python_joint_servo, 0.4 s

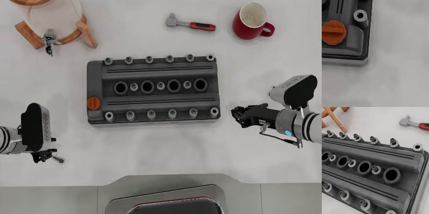R joints -4 99 -88 -109 -115 -78 167, 295 -197 133, 35 49 -80, 40 -85 -35, 12. L joints -20 -69 121 90 101 69 -114, 265 289 84, 1 -22 -97, -100 -3 0, 22. Camera 160 12 972, 20 -2 -98, -10 -99 0
right.servo_j([-0.076, 1.734, -1.528, -1.910, -2.016, -1.365, 2.917])
right.gripper.move(0.012)
left.servo_j([-0.348, -1.208, 2.115, 1.571, 1.756, 1.200, -1.995])
left.gripper.move(0.022)

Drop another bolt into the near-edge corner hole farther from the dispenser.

right.servo_j([-0.244, 1.853, -1.575, -1.880, -1.942, -1.147, 2.524])
right.gripper.move(0.000)
left.servo_j([-0.438, -1.256, 2.301, 1.738, 2.073, 1.276, -2.173])
left.gripper.move(0.023)
